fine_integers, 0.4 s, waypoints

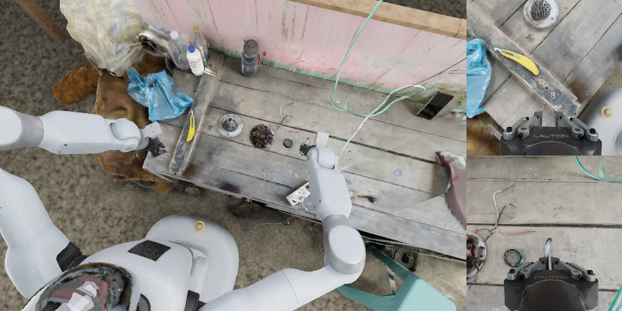R 643 -394 54, 42 3 -91, 6 -100 -1, 9. L 422 187 143, 14 -15 -98, -75 -67 0, 21. Camera 240 -172 1246, 21 7 -97, 30 -95 0
64291,-39387,5396,-30496,-887,-6700,888,42209,18659,14291,27801,-12441,2923,2094

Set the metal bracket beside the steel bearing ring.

64885,-38891,3302,-30580,-495,-6783,0,42198,18672,14279,27793,-12446,2928,2146
